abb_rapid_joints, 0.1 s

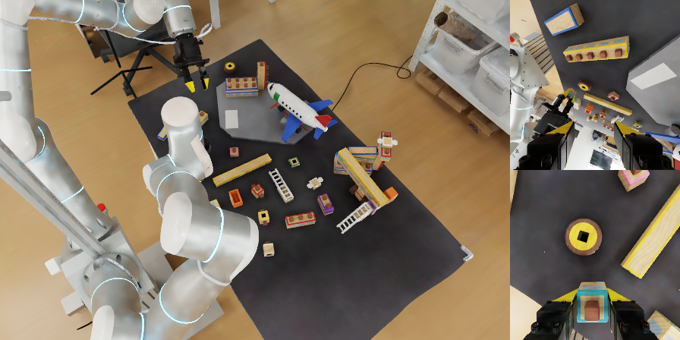R joints 43 -54 -1 123 -43 45 55, 389 58 45, 0 1 -100, 51 -86 -1, 31. L joints -14 -28 37 96 -21 13 -77, 556 287 187, -21 -79 -58, 94 0 -34, 45. Camera 181 -611 1260, 28 41 -87, 83 -56 0
T_ROB_R: MoveAbsJ [42.6,-53.9,-1.2,122.8,-43.3,44.6,55.1], vmax, fine, tool0;
T_ROB_R: g_MoveTo 31.2;
T_ROB_L: MoveAbsJ [-14.4,-28.1,37.4,96.5,-21.2,13.3,-76.6], vmax, fine, tool0;
T_ROB_L: g_MoveTo 45.2;

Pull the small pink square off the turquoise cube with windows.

T_ROB_R: MoveAbsJ [42.0,-55.2,-2.6,123.8,-44.8,46.5,55.8], vmax, fine, tool0;
T_ROB_R: g_MoveTo 0.3;
T_ROB_L: g_MoveTo 46.1;
